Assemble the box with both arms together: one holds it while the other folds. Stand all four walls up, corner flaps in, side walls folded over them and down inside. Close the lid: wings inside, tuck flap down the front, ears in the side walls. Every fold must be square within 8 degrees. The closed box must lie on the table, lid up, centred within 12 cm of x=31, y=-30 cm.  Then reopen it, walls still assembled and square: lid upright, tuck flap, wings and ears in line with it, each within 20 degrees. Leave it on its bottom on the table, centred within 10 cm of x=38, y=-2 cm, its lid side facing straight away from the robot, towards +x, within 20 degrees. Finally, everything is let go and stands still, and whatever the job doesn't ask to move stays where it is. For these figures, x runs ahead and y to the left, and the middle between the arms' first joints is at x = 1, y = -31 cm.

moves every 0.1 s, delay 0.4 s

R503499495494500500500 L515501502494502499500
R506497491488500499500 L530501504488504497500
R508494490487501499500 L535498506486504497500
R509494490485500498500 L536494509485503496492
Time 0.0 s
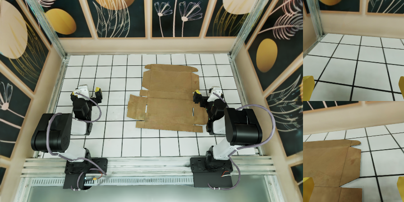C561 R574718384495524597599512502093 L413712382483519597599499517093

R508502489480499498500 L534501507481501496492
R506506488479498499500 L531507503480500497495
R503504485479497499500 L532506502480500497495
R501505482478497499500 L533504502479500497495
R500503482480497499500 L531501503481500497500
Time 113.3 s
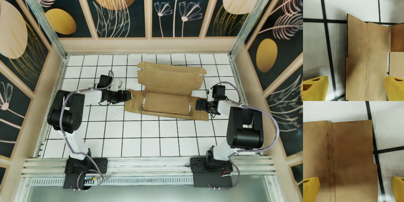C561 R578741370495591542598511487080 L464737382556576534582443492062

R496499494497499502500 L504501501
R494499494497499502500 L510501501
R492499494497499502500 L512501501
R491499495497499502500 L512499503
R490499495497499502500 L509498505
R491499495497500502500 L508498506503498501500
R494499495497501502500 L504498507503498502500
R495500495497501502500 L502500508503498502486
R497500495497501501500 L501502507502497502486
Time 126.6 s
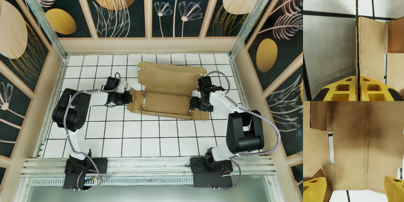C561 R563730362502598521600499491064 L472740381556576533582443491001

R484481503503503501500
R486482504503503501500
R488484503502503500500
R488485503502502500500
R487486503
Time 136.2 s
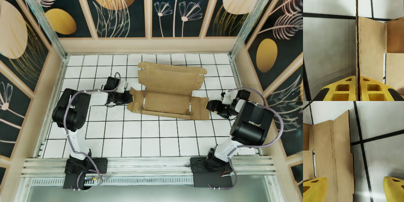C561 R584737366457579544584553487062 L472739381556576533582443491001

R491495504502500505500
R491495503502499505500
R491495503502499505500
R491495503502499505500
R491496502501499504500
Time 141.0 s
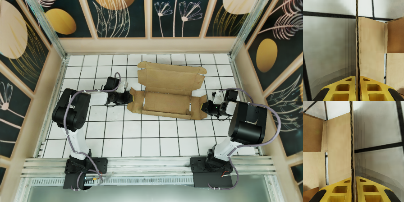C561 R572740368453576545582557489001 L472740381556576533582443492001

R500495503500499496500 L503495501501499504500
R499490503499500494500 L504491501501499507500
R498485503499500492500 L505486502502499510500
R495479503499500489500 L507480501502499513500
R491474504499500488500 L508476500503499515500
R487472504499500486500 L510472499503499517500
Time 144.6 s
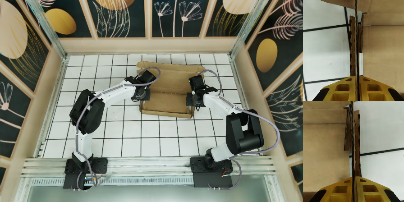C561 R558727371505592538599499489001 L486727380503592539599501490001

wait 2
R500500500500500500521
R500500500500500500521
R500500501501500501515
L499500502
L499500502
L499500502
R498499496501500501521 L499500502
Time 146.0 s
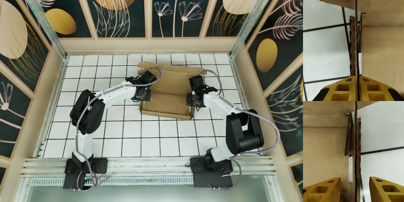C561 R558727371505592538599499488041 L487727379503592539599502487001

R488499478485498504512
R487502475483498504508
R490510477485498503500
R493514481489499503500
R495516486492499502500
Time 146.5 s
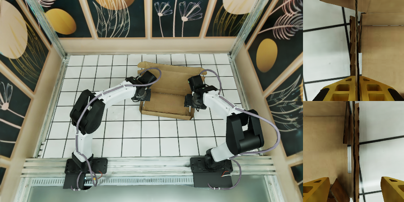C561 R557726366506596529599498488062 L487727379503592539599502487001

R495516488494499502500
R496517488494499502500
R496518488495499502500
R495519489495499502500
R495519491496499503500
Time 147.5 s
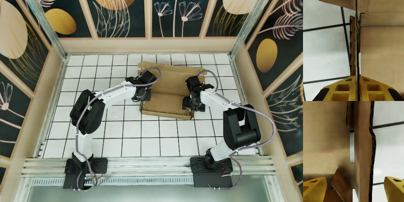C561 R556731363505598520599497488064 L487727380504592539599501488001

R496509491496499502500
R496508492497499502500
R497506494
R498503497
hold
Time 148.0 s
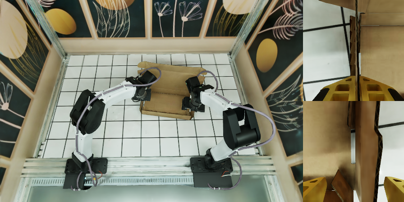C561 R556732362504598519599498489064 L487727380504592539599501488001

hold
hold
hold
hold
R500500498500501500494
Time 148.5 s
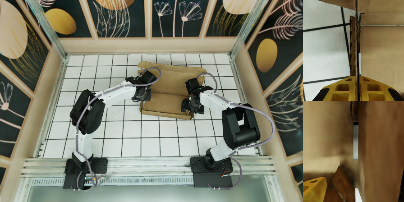C561 R555733361503598518599499489064 L487727380504592539599501488001

R500500495500501500494
R500500494500502500489
R500498494500503500492
R500496497501502500486
R501495499502502500490
R502494499502501500485
R502494500502501500489
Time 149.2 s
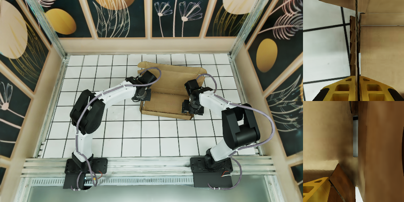C561 R555735359503599516599499488051 L487727380504592539599501488001

R502493501502500500485
R502493501502500500490
R502493501502500500485
R502494501502500500490
R502497500501500500490
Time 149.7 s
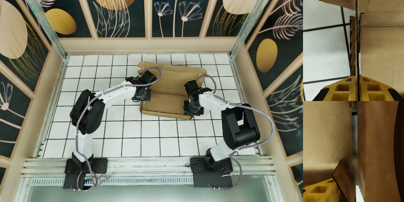C561 R555735358503599515599499487028 L487727380504592539599501488001

R502500499500500499495
R501501499
hold
hold
hold
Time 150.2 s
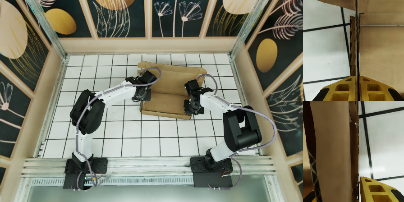C561 R554733359502598518599500487008 L487727380504592540599501488001

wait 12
R500501499
R500501499499500500518
R500501499499500500518
R499501499499500500510
hold
hold
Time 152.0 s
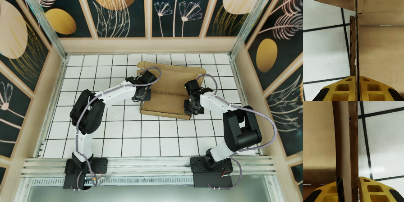C561 R555733359503598518599499487020 L487727380504592540599501488001

hold
R500491501499500500510
R500481504499500500510
R499478511504500501507 L500500500
R497478520509500503500 L500499501
R497482521512500503500 L500500501500500500518
R497480526514500504500 L500500501500500500518
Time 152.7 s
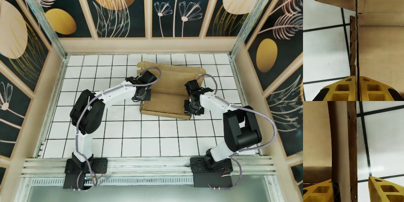C561 R555732358504599516599498487034 L487727380504592540599501488001

R497478529516500504505 L503497501500500498524
R497478530517500505505 L505495500499501496512
R496479529517500504500 L507494500499501495506
R497481524514499504500 L507494500499501495500
R498482522513499503500 L509493499499501494511
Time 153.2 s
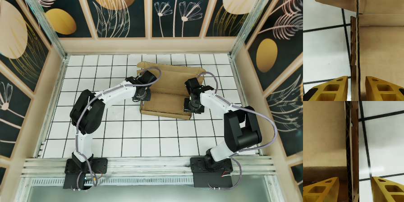C561 R554730361502598521599501486039 L487727380504592540599501488026

R498483521513499503500 L511491498499502493511
R498482522514499503500 L512490499499502492506
R498482522514499503500 L513488499499502491500
R499484519512500503500 L512488500500501492500
R500485516510500502500 L511487500500501493500
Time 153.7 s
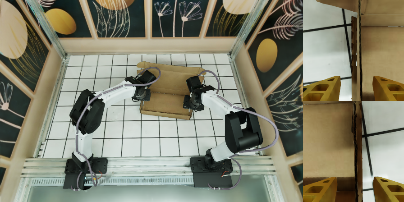C561 R554728366500596528599504486040 L487727380505592539599500488039

R500486513509499502500 L510487501501501493500
R500487512509499502500 L510487501501501493500
R500487512509499502500 L510487501501501494500
R499487511508499502500 L509487501501501494500
R499488510507499501500 L508487501502501494500
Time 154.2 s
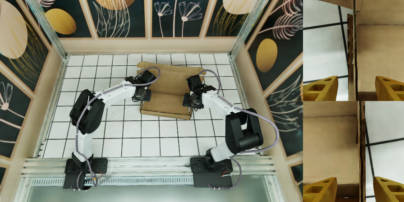C561 R553727368499595532599506486040 L488727379507592537599497488039

R499493507505500501500 L507487502502500495500
R499497504 L505488503502500496500
R500499502 L503493502
L502496502
L501498501
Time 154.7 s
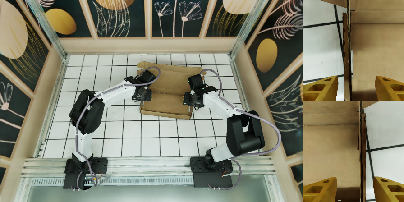C561 R553724371497592539599508487040 L490725379511592537599493487039

L500498501
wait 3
R490497500500500506518 L508496499500500495518
R480493500501500512518 L516493497499500489518
R475493501501500515510 L521494496498500487510
R472494502501499516500 L522497495498500487500
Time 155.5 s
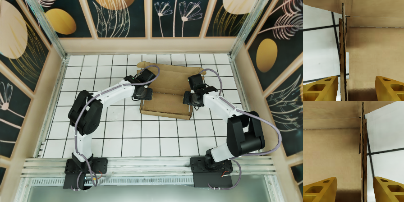C561 R553724371498592540599508487040 L490724379513592538599492487039

R473500502501499518500 L520504494497501486500
R473504501501499519500 L519509494497501485500
R476508500501499519489 L514515492496501486488
R478507501502499518489 L509520492496501488488
R484499503502498517489 L502515494496501490489
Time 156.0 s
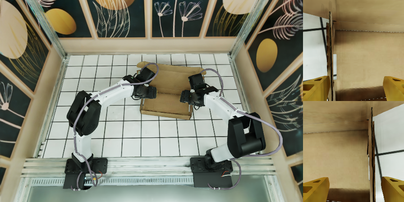C561 R549723372488590542597519486058 L497720380527588538596476488058

R489491504502498515495 L498508496497501491495
R497482503503498515500 L491497497498501491500
R503477500503498515500 L486491497498501490500
R512482497502497515500 L477495496497502490500
R514490494501495514500 L474502496497502491500
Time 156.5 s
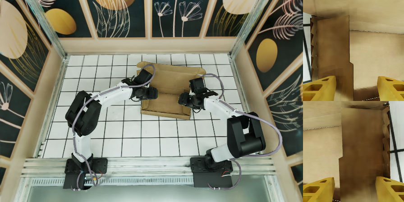C561 R547725372476587543593533485043 L499722380539585536592463489042

R508499490498493511500 L480510494496503494500
R502505489498492509500 L486517492497505496500
R498507490498491508500 L490520492498506497500
R499508491498492508500 L490521491498506498500
R498506494499493507500 L491518493499505499500
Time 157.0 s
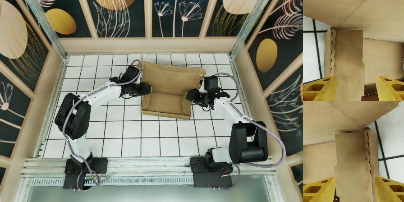C561 R556720373468581549588544483043 L489717382547580538587452494042

R494507495499494506505 L496517494500505499506
R490509496499494505505 L499518492500505500506
R490510498500494505500 L500519492499504500500
R491510500500495505500 L499521492499504501500
R491511501500495505500 L499523492498504501500
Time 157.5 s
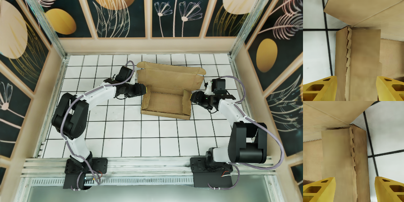C561 R560723370465581547587547484046 L486720382550579536586449493046

R491510501499495505500 L498523491498504501500
R491507501499496505500 L498522491497504501500
R491505501499496505500 L498522491497503502500
R491504500499496505500 L499521491497503502500
R491504499499496505500 L499521491497503502500
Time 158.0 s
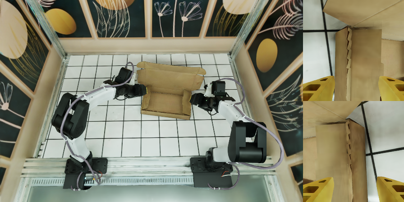C561 R560726370464581547587547485047 L486721382551578537585448491047

R491505499499496505500 L498521490497503502500
R492504499499496504500 L499519491497503502500
R494502499499497503500 L500515494497502501500
R497500500 L501510498
R498499500 L501507498
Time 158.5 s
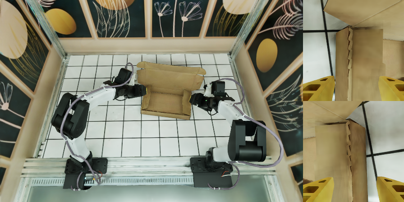C561 R558726370461580546586549487047 L486723381551578536585449490047

L500504498
L500502499
hold
hold
R498505501 L503506499
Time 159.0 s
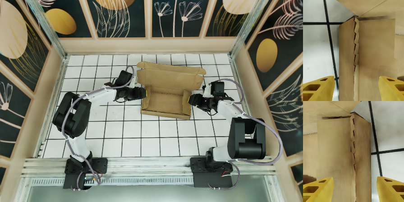C561 R557727370458579545585551488047 L486726380551579534585449490047

R494510502 L506511499
R490511502500501499500 L510511499500500502500
R486509501499502498500 L514507499
R488505501499502495492 L514502499502500504491
R494504503499504493492 L511498503503498505491
R501506503499505491493 L506497507503497507493
R505506503499505489500 L502496509504496509500
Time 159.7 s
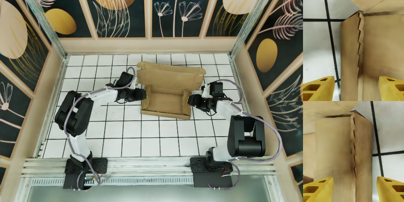C561 R554729370457579544585551490047 L487730379551580532586450489047

R505506504498505483500 L501496510504496515500
R505506504497504478500 L500498507504496521500
R505506504497505473500 L499501505504497526500
R506506503496505472500 L497503503504498528500
R507508501496505473495 L496505501504499527500
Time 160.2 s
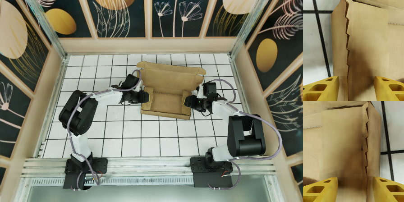C561 R552731370464583543590544491038 L491732378545583533589456487037

R508509500496505475495 L495506500504499526500
R509508500497505480493 L494506499503499521492
R508507499498504484500 L494505499502499517492
R507503500499504489500 L495503499501499512500
R507501500500504492490 L496501499501500508490
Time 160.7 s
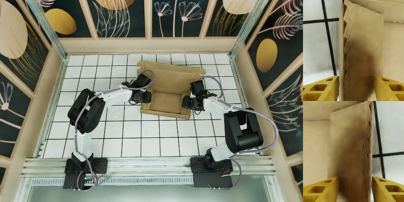C561 R552735371491591540599514490034 L491735380519591538598485487037

R509499501500504494491 L494498500501500506490
R510498500500504496487 L493496501501500504487
R509498500500503497491 L493496501501500503492
R507498500500502498490 L495496501501500502491
R504498500500502498494 L497496500500499502494
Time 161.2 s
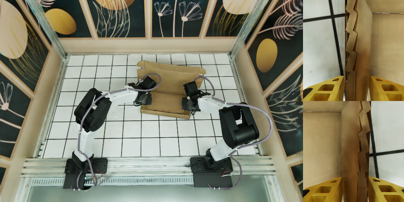C561 R554738370503592538599501489020 L489738380507592539599498487018

R502498499 L498495499
R501498499 L499495499
R501498499 L500495499
R501498499 L500495498
R501498499 L500495499
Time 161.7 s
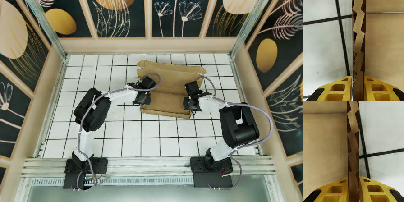C561 R556738371505592538599500487008 L487738380505592540599500487008

R501498499 L500495499
R501498499 L501495500
R501498499 L501496500
R501498499 L501497500
R501498500 L501497500
R501498500 L501498501
R501498500 L501498501
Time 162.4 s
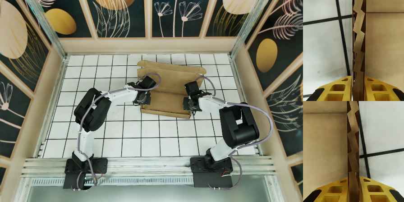C561 R556738370505592538599500487008 L487738380504592539599501487008

L500498502
L500498501
L500498501
L500498501
L500498501
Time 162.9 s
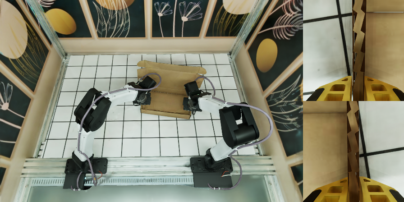C561 R556738370506592538599499487008 L487738379504592538599501488008

L500498501
L500498502
R500499500 L500499502
R500501500 L500500501
R500501500501500500508
R500501500501500500508
R501501499501500500506
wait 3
R501502499500499500511
R501503499500499500511
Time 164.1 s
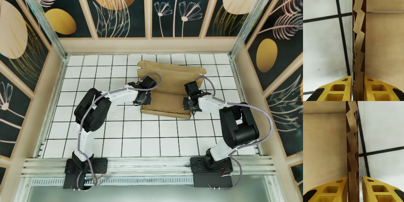C561 R556737370506592538599499486015 L487738379504592538599501488008

R500502500500499500506
hold
hold
hold
R500489501500499500509
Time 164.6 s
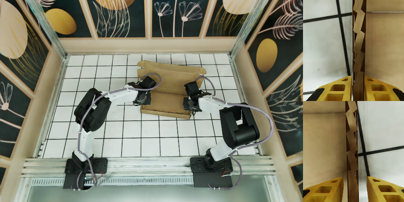C561 R556738370506592538599499486025 L487738379504592538599501488008

R500477500500499500509
R499462500500499500513 L499496500
R499452501500500500509 L499493500
R499457501499500500505 L499492500
R498473497498499500500 L498492499
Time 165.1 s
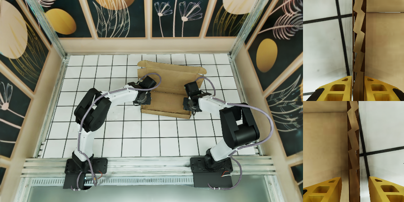C561 R556736370506592538599500486034 L487738380504592539599501488008

R496489493497499500500 L497492499
R494495494498498500500 L493492498
R491492498500498502500 L490494497500499500500
R489490500502498503505 L485496495500498501500
R489490501503498503505 L481499494499497501500
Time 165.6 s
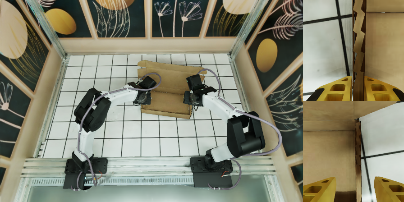C561 R555723371504591542599501487042 L488737380505592540599500488008

R487490501503498504500 L479500495499497501500
R486491502504498504500 L477500496499496500500
R486491504504498505500 L475500497500495500500
R486492504505498505500 L474499497500495500500
R486492504505499506505 L475499497500495500500
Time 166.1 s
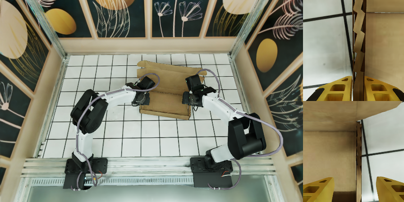C561 R552721371502590544599503490046 L484736377504592540599501489008

R485493503505499506505 L474499497500495500500
R485493503504499506505 L474500497500495500500
R485493503504498506500 L474500496500495500500
R485493504504498506500 L476500497500495500500
R484493503505498507500 L477500497500495500500
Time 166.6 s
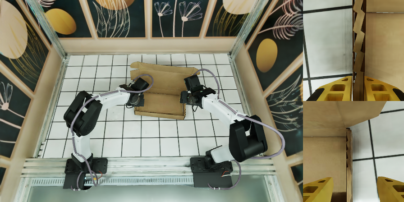C561 R549718372499587549600506493051 L476735375502592540600501494008

R483493503505498507500 L478500497500495500500
R483493503505498507500 L479501497500496500500
R483492504505498507505 L481501497500496500500
R484492504505498507505 L483501498500496500500
R484492504504498507500 L487501499
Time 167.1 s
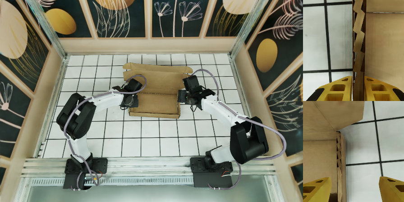C561 R546717373496584553600508495053 L469735373500592540600501498008

R484492504504498507500 L489501499
R483492504504498507500 L492503500
R483492503505498508500 L492504500
R485493502504498507500 L493505500
R486493502504498507505 L493506500
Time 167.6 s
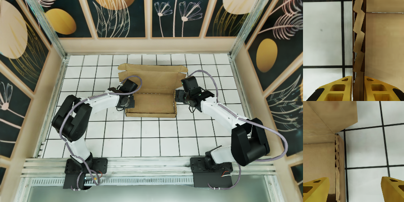C561 R543715374492581558599511497057 L464735372499592540600501501008

R485492504504498507505 L494507500
R486493503503498507500 L494507500
R488494502502499506500 L493506500
R490495501501499505500 L493506500
R491496501501499505500 L493506499
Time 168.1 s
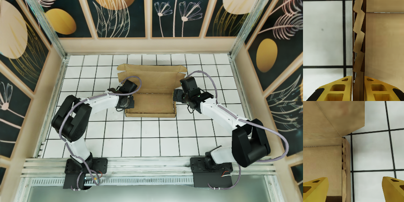C561 R540714375489578561599514500062 L464736372499591541600500501008

R491496501501499505500 L493506500
R491496501501499505500 L493506499
R492497500501499504500 L494505499
R495498500 L497504499
R497499500 L499503499
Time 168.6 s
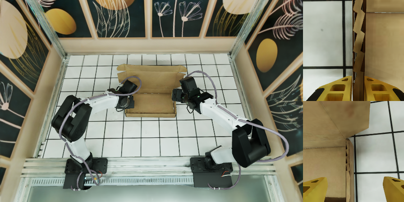C561 R539713375487577562599517500062 L464736373499591541600500502008

L500503499
L500503499
L500503499
L500503499
L500503499
